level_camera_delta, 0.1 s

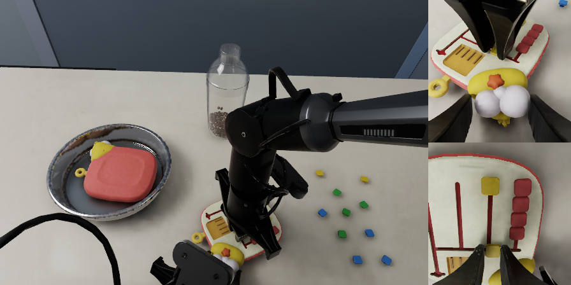R 66 474 231, -2 100 -5, 45 -4 -89, 13. L 32 484 170, 44 53 72, 85 0 -52, 52. Camera 509, 3 73 68, 100 -4 0

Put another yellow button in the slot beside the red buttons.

R498500499503500499487 L498500501500499500464
